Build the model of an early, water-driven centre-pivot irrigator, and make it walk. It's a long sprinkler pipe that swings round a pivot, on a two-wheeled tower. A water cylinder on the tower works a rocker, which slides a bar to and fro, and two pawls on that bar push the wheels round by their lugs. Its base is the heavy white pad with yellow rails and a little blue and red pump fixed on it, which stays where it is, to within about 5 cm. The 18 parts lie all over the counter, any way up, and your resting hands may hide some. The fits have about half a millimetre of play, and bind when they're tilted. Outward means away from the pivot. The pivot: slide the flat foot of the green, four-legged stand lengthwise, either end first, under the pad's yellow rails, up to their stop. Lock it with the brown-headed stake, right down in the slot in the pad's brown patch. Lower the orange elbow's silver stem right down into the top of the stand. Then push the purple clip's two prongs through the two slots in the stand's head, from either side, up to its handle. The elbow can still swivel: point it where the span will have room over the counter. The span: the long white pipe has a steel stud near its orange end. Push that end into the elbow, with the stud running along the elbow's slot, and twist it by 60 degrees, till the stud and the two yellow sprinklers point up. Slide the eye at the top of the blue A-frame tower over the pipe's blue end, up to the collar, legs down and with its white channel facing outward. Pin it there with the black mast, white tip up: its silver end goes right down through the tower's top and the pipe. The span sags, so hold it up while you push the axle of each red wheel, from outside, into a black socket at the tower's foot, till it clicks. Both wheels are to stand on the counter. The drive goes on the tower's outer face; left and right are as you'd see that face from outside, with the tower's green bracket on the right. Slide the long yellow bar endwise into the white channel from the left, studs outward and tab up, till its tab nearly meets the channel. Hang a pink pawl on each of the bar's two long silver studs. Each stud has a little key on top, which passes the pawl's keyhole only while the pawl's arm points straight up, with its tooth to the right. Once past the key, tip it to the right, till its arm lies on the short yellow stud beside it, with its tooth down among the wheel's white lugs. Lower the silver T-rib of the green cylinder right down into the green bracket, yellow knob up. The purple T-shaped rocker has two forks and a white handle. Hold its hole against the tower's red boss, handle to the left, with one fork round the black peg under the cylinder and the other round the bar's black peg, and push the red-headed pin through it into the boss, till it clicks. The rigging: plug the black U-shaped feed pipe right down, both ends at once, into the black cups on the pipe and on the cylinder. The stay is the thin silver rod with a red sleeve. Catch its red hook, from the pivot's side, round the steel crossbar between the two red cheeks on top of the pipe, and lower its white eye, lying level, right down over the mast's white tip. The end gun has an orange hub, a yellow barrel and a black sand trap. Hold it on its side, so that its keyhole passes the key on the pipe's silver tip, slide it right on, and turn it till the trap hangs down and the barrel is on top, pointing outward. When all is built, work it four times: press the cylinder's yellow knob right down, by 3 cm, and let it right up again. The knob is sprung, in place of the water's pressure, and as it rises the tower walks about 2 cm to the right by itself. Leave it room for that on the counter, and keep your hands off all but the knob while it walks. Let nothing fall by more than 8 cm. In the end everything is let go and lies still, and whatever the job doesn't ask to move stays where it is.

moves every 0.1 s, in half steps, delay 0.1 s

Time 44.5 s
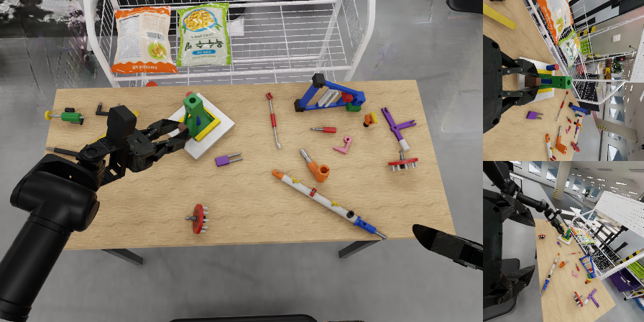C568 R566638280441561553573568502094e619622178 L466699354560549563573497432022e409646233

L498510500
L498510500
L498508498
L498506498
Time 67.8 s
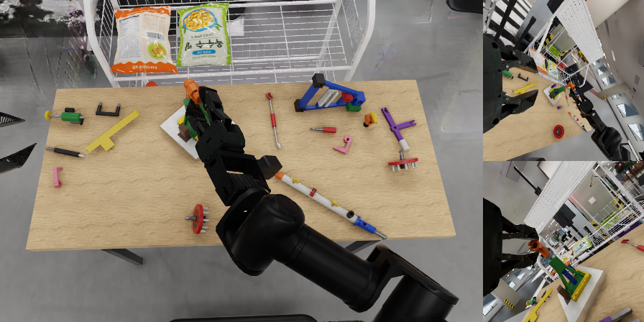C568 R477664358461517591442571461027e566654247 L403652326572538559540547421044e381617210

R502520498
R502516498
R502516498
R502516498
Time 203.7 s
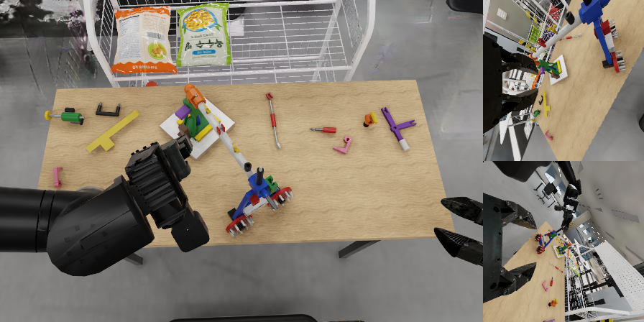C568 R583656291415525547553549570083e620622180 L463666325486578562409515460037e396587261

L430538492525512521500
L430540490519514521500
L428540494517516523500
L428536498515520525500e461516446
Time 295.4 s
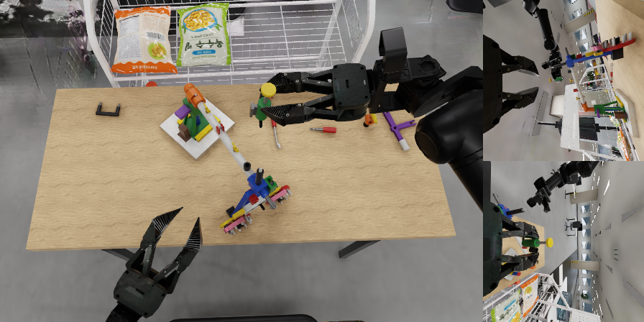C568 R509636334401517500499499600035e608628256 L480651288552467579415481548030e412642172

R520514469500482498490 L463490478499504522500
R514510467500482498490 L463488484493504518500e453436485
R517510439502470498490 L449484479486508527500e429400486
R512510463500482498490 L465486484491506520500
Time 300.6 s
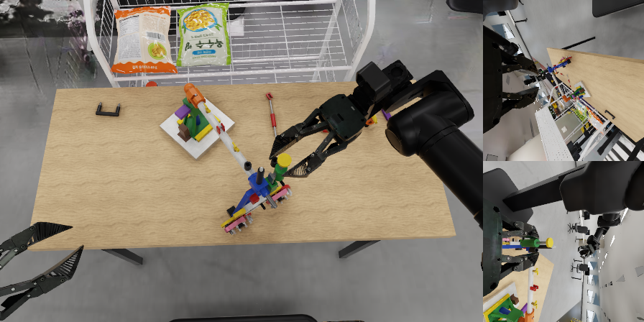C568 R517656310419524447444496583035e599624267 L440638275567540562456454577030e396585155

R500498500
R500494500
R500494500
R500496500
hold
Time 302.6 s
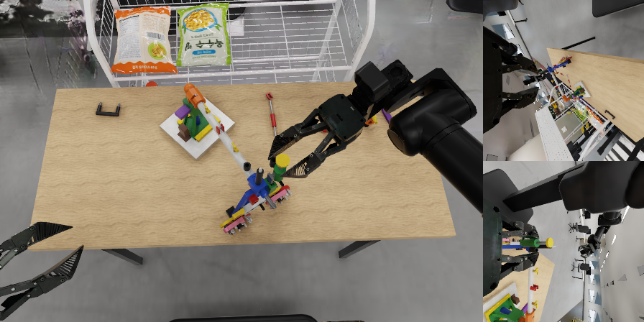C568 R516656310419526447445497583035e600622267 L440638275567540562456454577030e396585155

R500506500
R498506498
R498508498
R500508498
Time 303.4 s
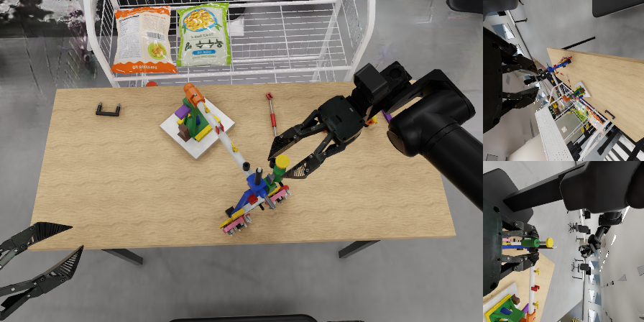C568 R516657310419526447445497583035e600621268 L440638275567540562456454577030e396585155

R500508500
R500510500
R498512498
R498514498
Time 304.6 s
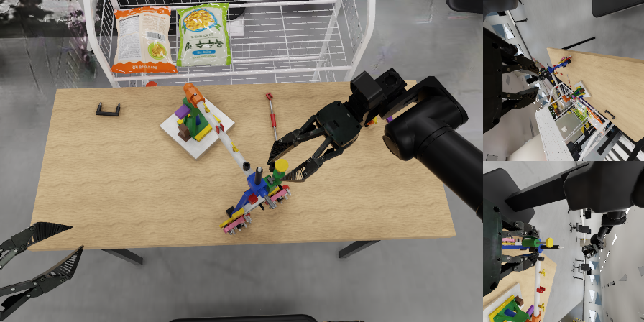C568 R516662310419526447445497583035e598622269 L440638275567540562456454577030e396585155

R500512500
R498510498
R498508498
R498508498e498494506
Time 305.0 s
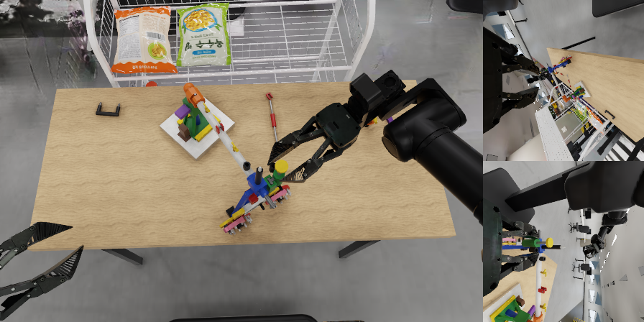C568 R516663310419526447445497583035e597622269 L440638275567540562456454577030e396585155

R498506498e498494506
R502504502
hold
hold
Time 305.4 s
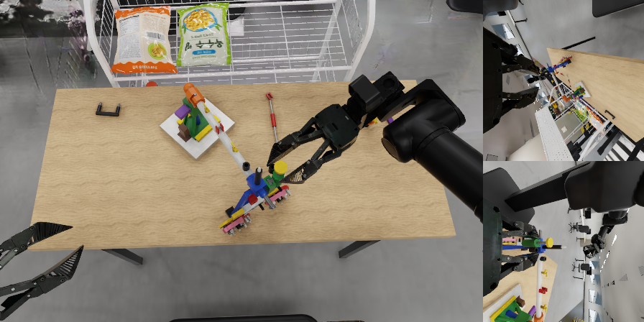C568 R516664310419526447445497583035e597621270 L440638275567540562456454577030e396585155

hold
hold
R500502500500500500525
R500502500500500500525
R500502498498500500522
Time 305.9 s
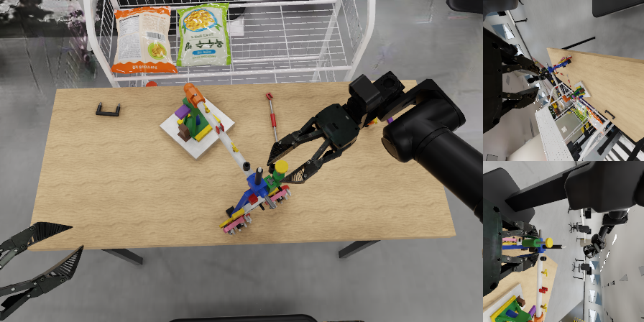C568 R516664310419526447445497583043e597621270 L440638275567540562456454577030e396585155

R500502498498500500509
hold
hold
hold
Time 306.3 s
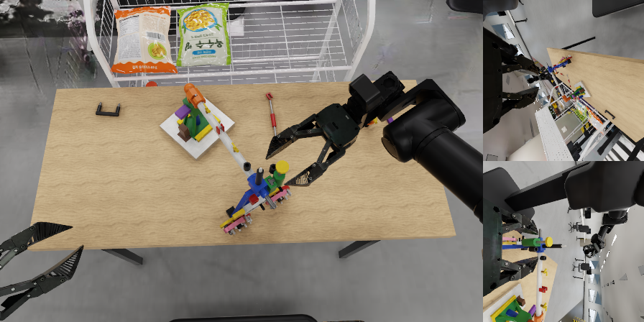C568 R516664310419526447445497584058e597621270 L440638275567540562456454577030e396585155

hold
R510498505
R521494511
R535486524
R542478532502506500500
R537464550498522500500
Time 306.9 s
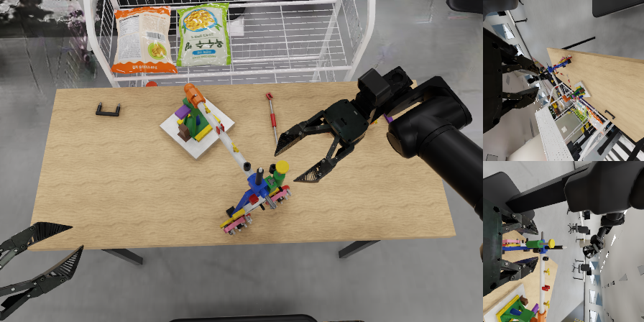C568 R520663312419525446444499583058e596621271 L440638275567540562456454577030e396585155

R535454562494534498500
R508466567496532498473
R480482565496528500473
R475492553496522500480
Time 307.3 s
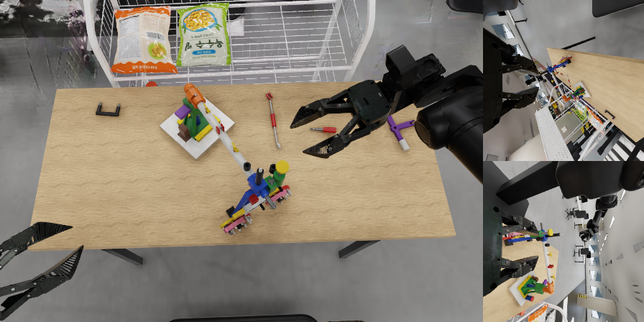C568 R525657326409525466465503594045e602617269 L440638275567540562456454577030e396585155

R495502556496522500492
R506508566496526500500
R511512559496524498500
R523516553494524498500
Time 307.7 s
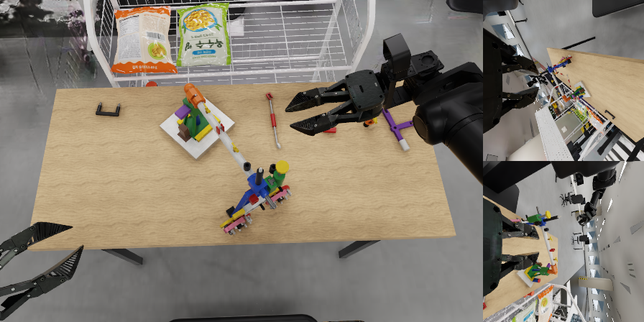C568 R524658338405524481482506598031e600617270 L440638275567540562456454577030e396585155

R535520554494528498500
R535522546494524496500
R542524540494524496500
R546524545494528496500
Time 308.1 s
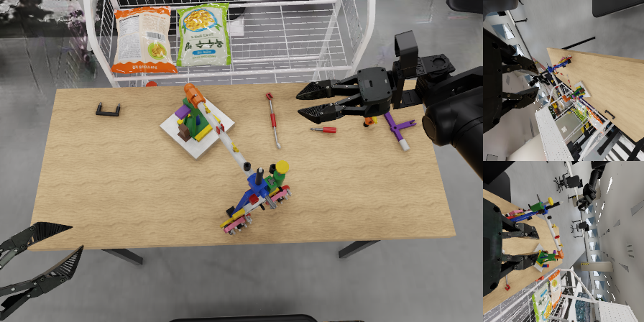C568 R530662348404526497500510599031e601617270 L440638275567540562456454577030e396585155

R546526537494524494500
R546524531496522494500
R552526533494526494500
R549526527494522496500
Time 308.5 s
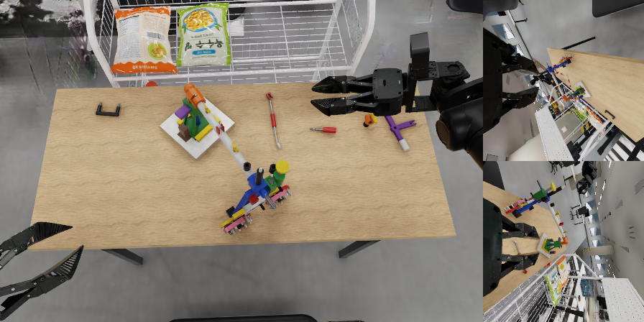C568 R540667357406531514519513597031e604617267 L440638275567540562456454577030e396585155

R547524521494522496500
R557530525494528494500
R553526517494522494500
R547524511494520494500
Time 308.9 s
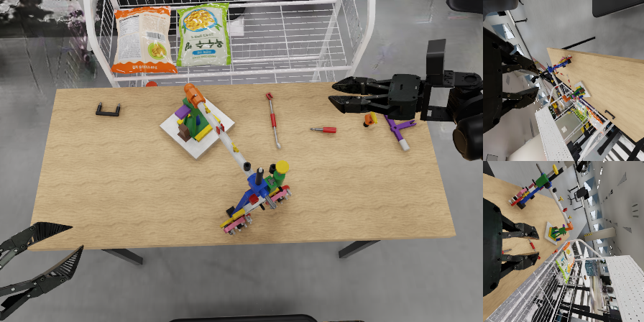C568 R551673362411535530537516591031e609616263 L440638275567540562456454577030e396585155

R557526511494524492500
R554524505494522492500
R550524499494520492500
R556526495494522492500e532498462
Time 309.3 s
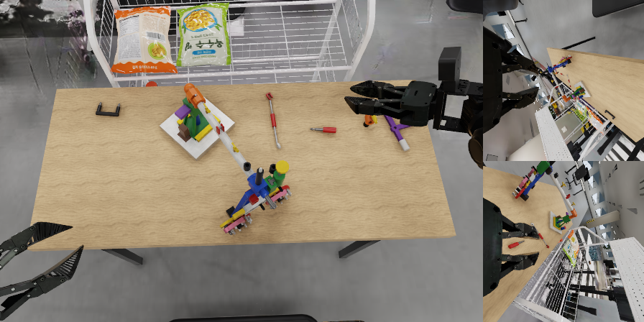C568 R563678365420542543553517583031e615615258 L440638275567540562456454577030e396585155

R552524493494520492500e528500464
R551522489494522492500
R557522485495524490500
R551522481494520492500
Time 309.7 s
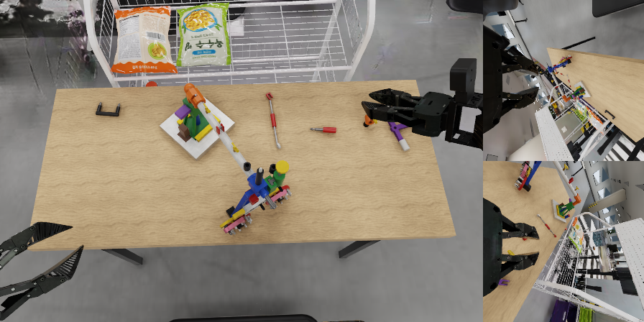C568 R575683364432549554568516572031e621614251 L440638275567540562456454577030e396585155

R547518481494518492500
R553522477493522488500
R549518479493520488500
R543520476493516490500
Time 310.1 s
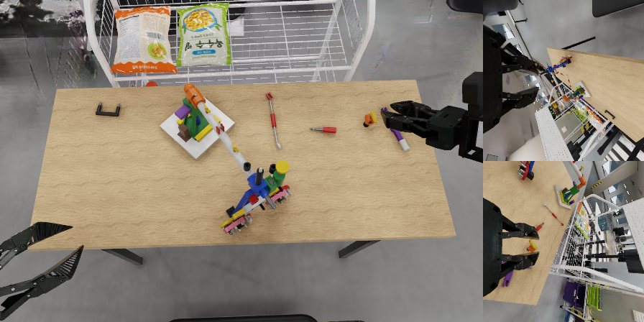C568 R587688360446557562580513558031e626610244 L440638275567540562456454577030e396585155

R553526477493520488500
R551528479493520488500
R535536488493518488500
R528540500495518488500
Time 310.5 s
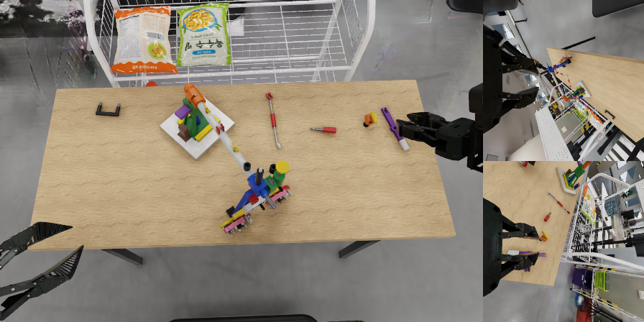C568 R598693357461564566589507545031e629607240 L440638275567540562456454577030e396585155

R522538501495516490500
R514528499494510494500
R506522506496506496500
R499520512498506496500
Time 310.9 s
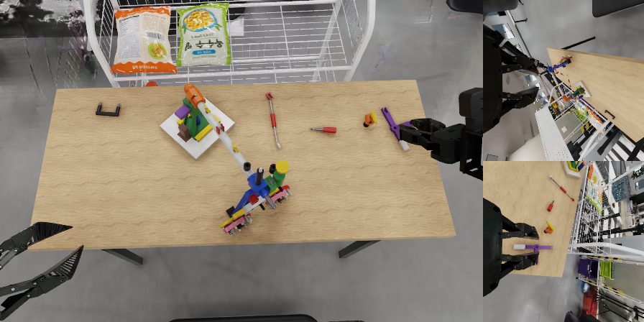C568 R602700357472569567593503536031e628609241 L440638275567540562456454577030e396585155

R495514514
R499510512500502498500
R501510512500504498500
R499510510
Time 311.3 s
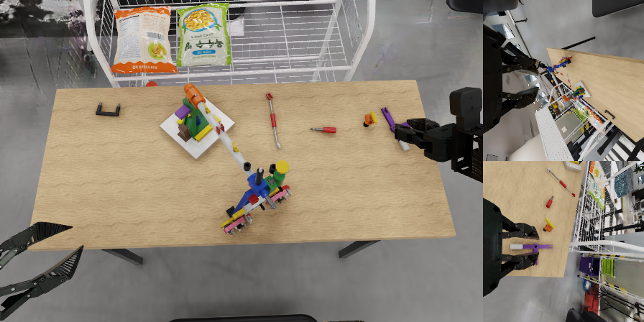C568 R602703359474570567594502534031e626611244 L440638275567540562456454577030e396585155

R497508510498502498500
R499508510498504496500
R500502508e494512502
Re498510496
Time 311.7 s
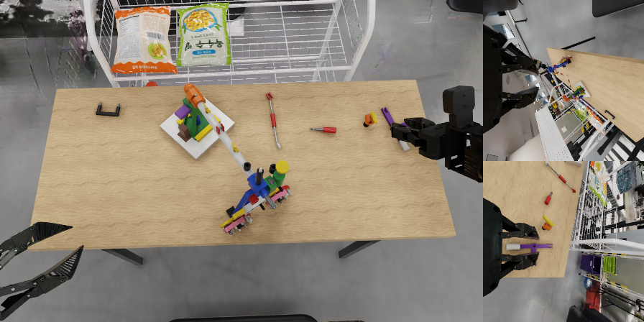C568 R601705361477571567595501531031e624613246 L440638275567540562456454577030e396585155

hold
hold
hold
R495514514
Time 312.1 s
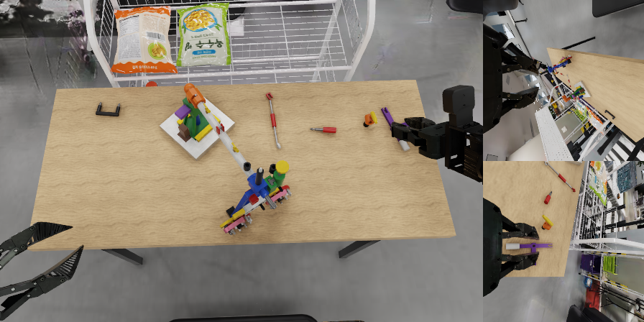C568 R601705361478571567595501531031e624614245 L440638275567540562456454577030e396585155

R490528528
R492526530
R501518526
R501514520
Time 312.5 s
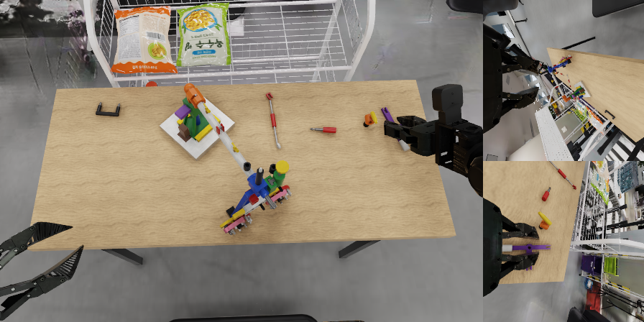C568 R599710365477571567595501531031e620618249 L440638275567540562456454577030e396585155

R499512518
R501506512502500500469
R504498506502500500469
R504498502500500500479
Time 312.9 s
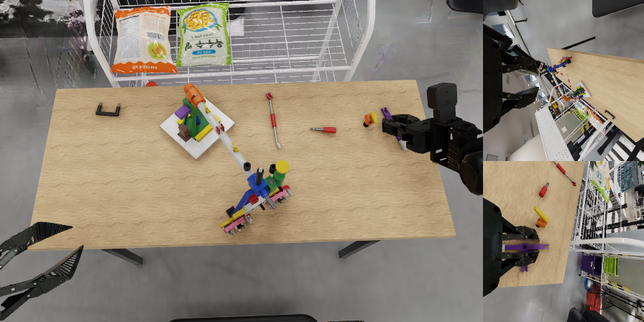C568 R599712368477571567595501531017e616620252 L440638275567540562456454577030e396585155

R502498502500500500488
R504498502500500500488
R502498502500500500488
R502490502
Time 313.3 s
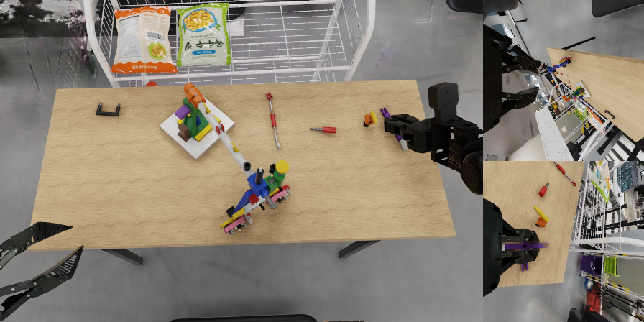C568 R599712368477571567595501531013e616620252 L440638275567540562456454577030e396585155

R502480502
R502464504
R500454504
R498468506
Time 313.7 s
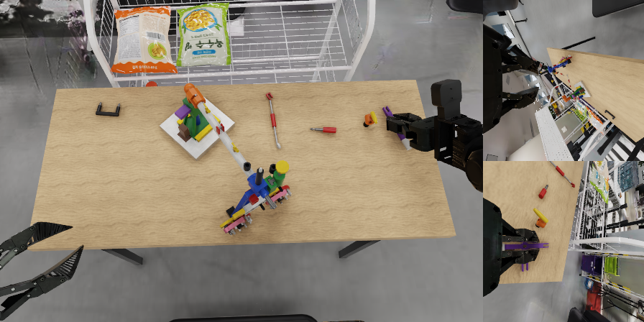C568 R599709368477571566595501531013e618618252 L440638275567540562456454577030e396585155

R498486506
R500496502
R500496502
R500496502
R500496502
R500496502
R500496502
R500496502
R500496502
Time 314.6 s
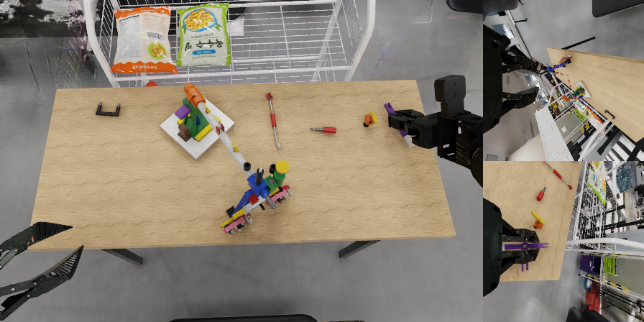C568 R599706368477571567595501531013e619617251 L440638275567540562456454577030e396585155

hold
hold
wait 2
R498470500506498506490 L481492519500490492500
R498440502509498513490 L462484540503480482500
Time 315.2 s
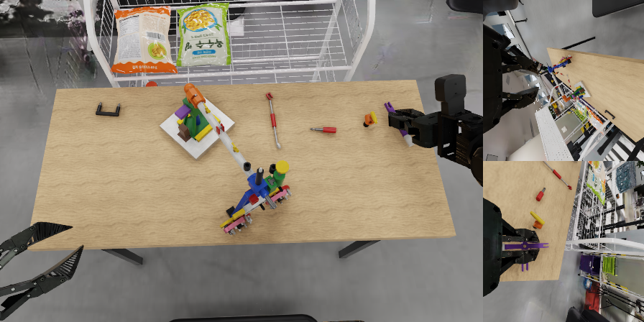C568 R599704368476570567595502532013e620616251 L439637276567539563454455577030e396586155

R500450500508498508490 L466490534503484484500
R474458499507498512490 L472492529503488486500
R454454495509496519490 L468488534503484484500
R454446497511496519490 L464488538503482482500
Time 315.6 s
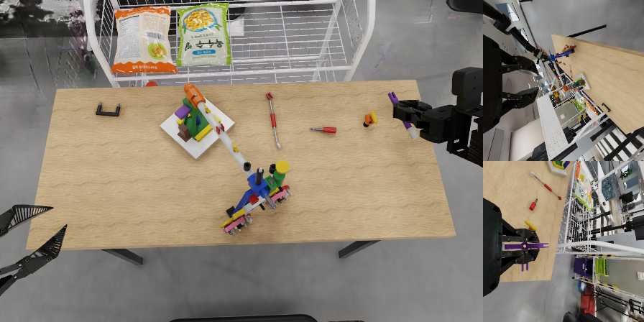C568 R596693369469563571594509533013e623613247 L432635283563530572440460569030e395588157

R448452497511496519490 L466490538503482482500
R442458497513496519490 L466490538503484482500
R438462497511496519490 L466490538503484482500
R464480496505498510490 L479496523503490490500
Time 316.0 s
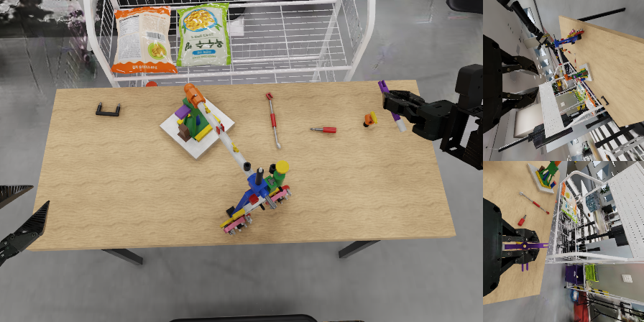C568 R585682369459551576591519537013e626612243 L424632291556520580426467559030e393592159

R464476496505500512490 L481496523503490490500
R452468495507500518490 L472490534503484484500
R438462495507500520490 L470490540503484482500
R462480496503500512490 L483496523501492490500
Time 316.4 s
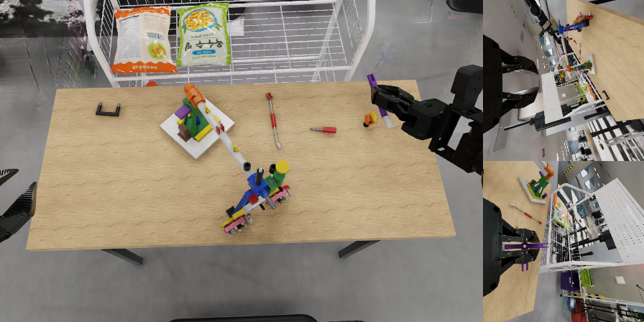C568 R576676369454543578589527538013e626613242 L419630298549513586418474551030e391595161

R462476492505500512490e499514490 L485498525501490490500
R452464491507500518490e499516488 L476496539503484484500
R437458488507500522490 L475496545503484482500
R462476494503500512490 L486498527503490490500
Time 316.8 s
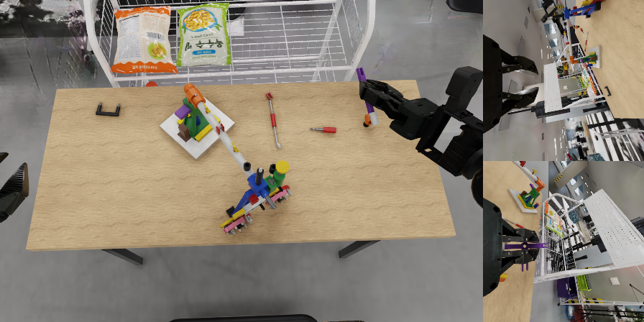C568 R567669368450534580585536538013e626615240 L414629305541507591411482542030e389598165

R463476490503500514490 L494504530503490490500
R455462489503502520490 L492506544503486484500
R443456485505502522490 L493506550503486482500
R465472490503500512490 L496504530501492490500
